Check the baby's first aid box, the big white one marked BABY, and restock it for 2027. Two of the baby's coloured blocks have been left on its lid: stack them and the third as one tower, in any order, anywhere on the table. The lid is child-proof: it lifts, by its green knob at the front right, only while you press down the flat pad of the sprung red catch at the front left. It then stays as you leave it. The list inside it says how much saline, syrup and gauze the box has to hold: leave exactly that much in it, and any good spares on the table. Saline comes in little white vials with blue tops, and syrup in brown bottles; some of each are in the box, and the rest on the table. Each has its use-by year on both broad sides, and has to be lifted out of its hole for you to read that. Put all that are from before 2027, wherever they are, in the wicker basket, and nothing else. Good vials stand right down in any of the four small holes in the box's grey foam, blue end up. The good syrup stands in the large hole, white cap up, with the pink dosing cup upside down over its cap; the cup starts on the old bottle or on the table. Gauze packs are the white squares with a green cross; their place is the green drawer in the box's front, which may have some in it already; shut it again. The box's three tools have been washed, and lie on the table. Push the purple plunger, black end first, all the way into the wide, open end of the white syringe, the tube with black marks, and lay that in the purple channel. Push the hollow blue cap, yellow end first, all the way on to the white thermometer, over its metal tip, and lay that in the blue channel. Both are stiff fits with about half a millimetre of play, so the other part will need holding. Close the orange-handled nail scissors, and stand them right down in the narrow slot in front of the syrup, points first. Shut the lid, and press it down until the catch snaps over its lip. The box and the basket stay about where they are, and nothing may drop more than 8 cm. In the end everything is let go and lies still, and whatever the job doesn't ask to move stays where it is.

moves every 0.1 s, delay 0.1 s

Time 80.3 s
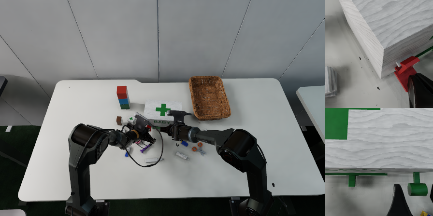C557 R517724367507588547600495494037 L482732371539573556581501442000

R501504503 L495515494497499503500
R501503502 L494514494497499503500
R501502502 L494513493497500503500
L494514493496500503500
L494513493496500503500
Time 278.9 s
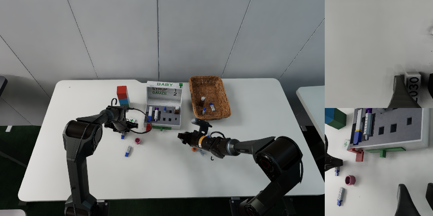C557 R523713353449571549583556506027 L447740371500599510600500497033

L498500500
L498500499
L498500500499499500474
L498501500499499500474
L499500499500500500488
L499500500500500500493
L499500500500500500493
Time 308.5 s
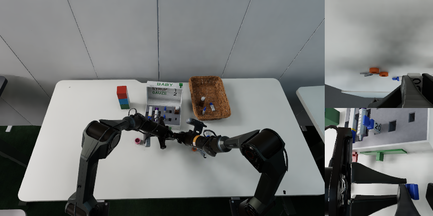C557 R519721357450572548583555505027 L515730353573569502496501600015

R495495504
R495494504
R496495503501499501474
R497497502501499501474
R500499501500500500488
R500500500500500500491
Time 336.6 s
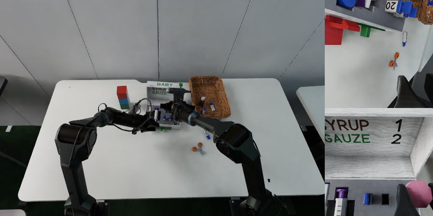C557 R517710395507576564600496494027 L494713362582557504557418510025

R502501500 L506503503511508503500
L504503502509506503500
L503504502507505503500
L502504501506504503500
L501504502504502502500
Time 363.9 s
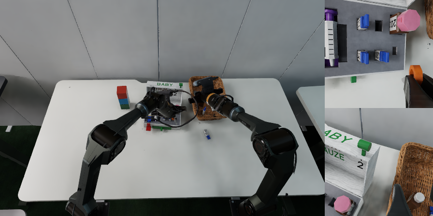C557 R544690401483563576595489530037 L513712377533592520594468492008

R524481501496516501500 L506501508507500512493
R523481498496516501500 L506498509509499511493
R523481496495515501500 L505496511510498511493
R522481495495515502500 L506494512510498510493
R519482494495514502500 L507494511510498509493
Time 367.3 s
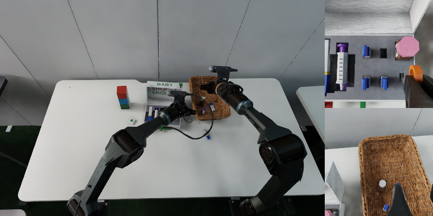C557 R560677399509572569600494493037 L517713385503590544600501491008

L499512497
L499513496
L500512496
L499510497
L499509498
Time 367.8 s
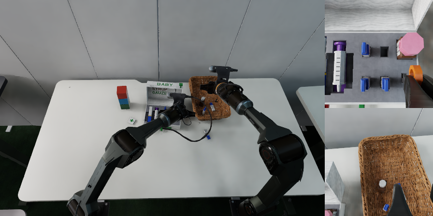C557 R560677399509572569600494493037 L516717384504589545600501491008

L499509499
L500511501
L499511501
L499510502
L499509503
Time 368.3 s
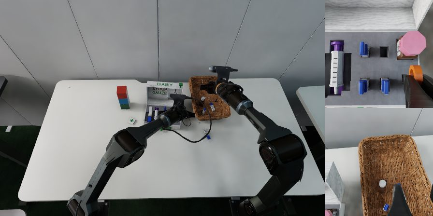C557 R560677399509572569600494493037 L517719385504589545600501490008

L499507502
L499504502
L499502501
L499502501
hold
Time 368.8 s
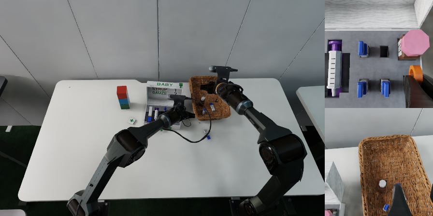C557 R560677399509572569600494493037 L517721385503589545600501490008

hold
hold
L499500500499499500515
L499500500499499500515
L499500500499499500511
L498501499
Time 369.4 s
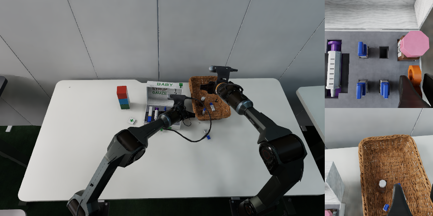C557 R560677399509572569600494493037 L517721385503590544600500492022

L498501500
hold
hold
hold
hold
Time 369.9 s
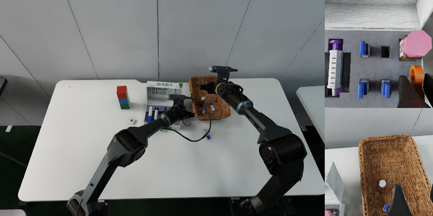C557 R560677399509572569600494493037 L516721385503590544600501492022

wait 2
R495501503 L501496498
R491501505 L501492497
R478505510 L496484496500501498500
R469510514498499500500 L492475494500501497500
R462515514 L484471493500500494500
R460516513 L478473492500500491500
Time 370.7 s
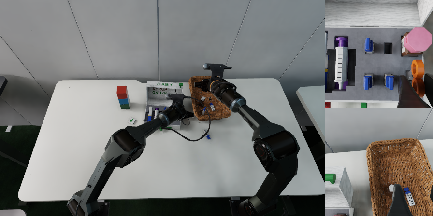C557 R550677403508572569600495494037 L514716383504591542600499492022

R461515511 L477477492501500490500
R462515509 L472482490501499488500
R463515507 L469485488502498487500
R463516506 L467486485502497486500
R475513504 L479489490502498490500
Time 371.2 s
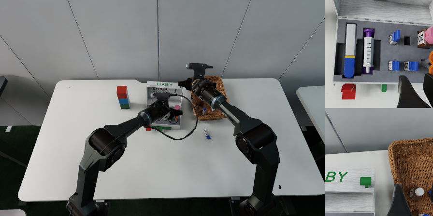C557 R533681407507572569600495494037 L499710378515590542599486495022

R479513502 L479489489503498492500
R480512502500501500500 L475489486504498492500
R477512502 L468490483504497491500
R482511501 L477491489504498493500
R488510500 L476491491504499496518
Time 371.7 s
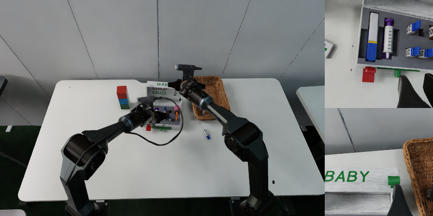C557 R524684408507571570600496494037 L487707371521587544597476500022

R492509500 L472491489504500498518
R492508500 L465490487505500499509
R494508500 L475492491504500499500
R497507500 L474493492504501501500
R500506500 L471492490504502503500
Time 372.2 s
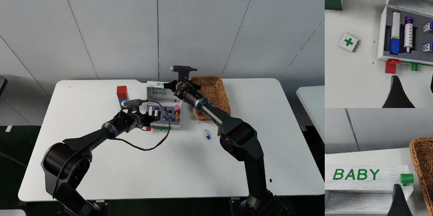C557 R520685408507571570600496494037 L475705367521586546597477499040

R501506500 L464492487504503505500
R501506500 L474494491503502504500
R501506500 L474495489503502504500
R501505500 L471496485502503505500
R501503500 L464496481502504507500
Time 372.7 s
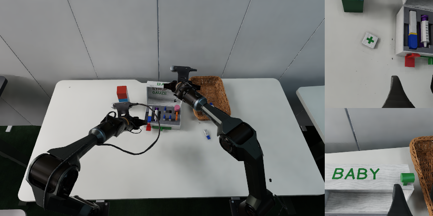C557 R521686408508572569600495493037 L462703362517586548599483496040

L474497486502503505500
L475500483501503505500
L472501479501503506500
L469501476501503507500
L476501481500502505500
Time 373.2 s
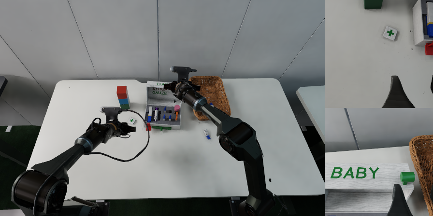C557 R521686408508572569600495493037 L450702355511586549599492491040

L481501483500502505500
L484502484500502504500
L485502485500502504500
L487503487500502503500
L490502489500501502500
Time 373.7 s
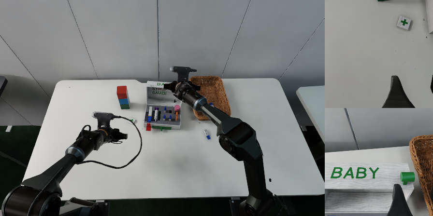C557 R521686408508572569600495493037 L443702349507587549599498489040

L492502490500501502500
L493502491
L494502491500501502500
L494502491
L494502492
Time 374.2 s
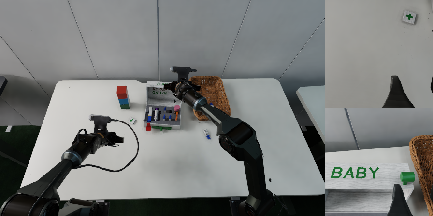C557 R521686408508572569600495493037 L440702346506587549599500487040

L496502494
L498501496
L499501497
L500501497
L500501497
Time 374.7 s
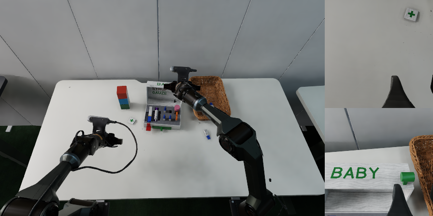C557 R521686408508572569600495493037 L439702345506587549599501487040

L500501498
hold
hold
hold
hold
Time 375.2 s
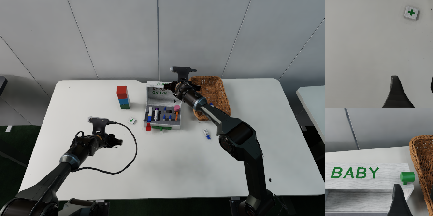C557 R521686408508572569600495493037 L439703345506587548599501487040

hold
R501503504
R502505507500501500500
R502510510
R502512512
R502511512
R501507509
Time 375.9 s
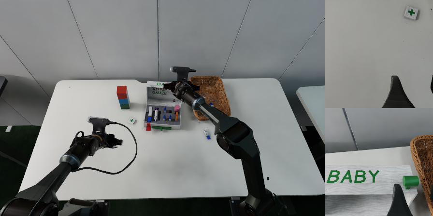C557 R521690411509572569600495492037 L439703345506587548599501487040

R500505507
R499504507
R498505508
R498505508
R498504506
